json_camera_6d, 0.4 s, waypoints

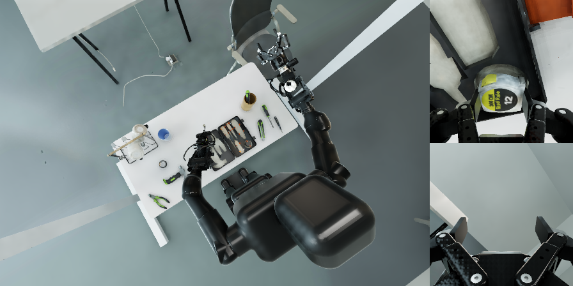R 238 -505 791, -54 -83 -15, 64 -28 -72, 88. L -71 -3 1158, -4 -18 98, -98 19 0, 53. Camera 1180, -1 -15 -99
{"right": {"position": [0.238, -0.505, 0.791], "rotation": [-0.553, 0.482, -0.680, 0.635, -0.284, -0.718], "gripper": 0.088}, "left": {"position": [-0.071, -0.003, 1.158], "rotation": [0.184, 0.966, 0.182, -0.982, 0.187, -0.004], "gripper": 0.053}}

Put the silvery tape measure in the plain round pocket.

{"right": {"position": [0.238, -0.505, 0.791], "rotation": [-0.553, 0.482, -0.680, 0.635, -0.284, -0.718], "gripper": 0.088}, "left": {"position": [-0.070, -0.002, 1.164], "rotation": [0.185, 0.966, 0.182, -0.982, 0.188, -0.004], "gripper": 0.036}}
